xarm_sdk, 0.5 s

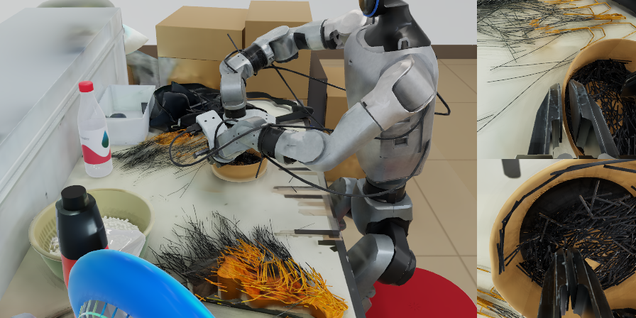R 263 -150 24, -11 2 -99, 18 98 1, 1. L 334 -114 40, 24 -75 -62, -90 -41 15, 6. Camera 367 914 612, -8 -87 -49, -100 9 0
right.set_servo_cartesian([263.3, -149.8, 23.9, 179.7, -6.2, 169.8])
right.set_gripper_position(7)
left.set_servo_cartesian([334.2, -114.1, 39.6, 166.6, -50.3, -55.1])
left.set_gripper_position(63)

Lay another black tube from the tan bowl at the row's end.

right.set_servo_cartesian([261.8, -150.0, 33.1, 179.9, -6.7, 170.3])
right.set_gripper_position(0)
left.set_servo_cartesian([335.8, -112.7, 39.7, 166.8, -50.4, -54.9])
left.set_gripper_position(44)
